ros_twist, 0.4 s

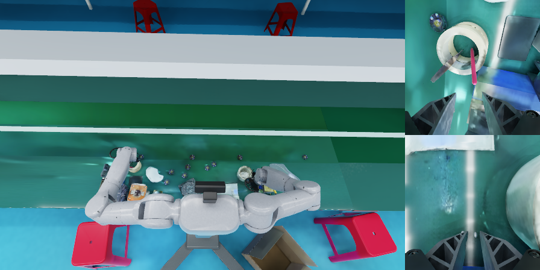R 252 -323 14, 0 13 -99, 100 -1 0, 12. L 352 520 168, 16 34 -93, -97 -10 -20, 30. Camera -119 41 1436, 48 -2 -88, 0 -100 2

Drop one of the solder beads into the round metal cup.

right_twist: {linear: {x: -0.002, y: 0.001, z: -0.004}, angular: {x: 0.01, y: 0.00, z: 0.00}}
right_gripper: {position: 0.014}
left_twist: {linear: {x: 0.000, y: 0.000, z: 0.000}, angular: {x: 0.00, y: 0.00, z: 0.00}}
left_gripper: {position: 0.030}
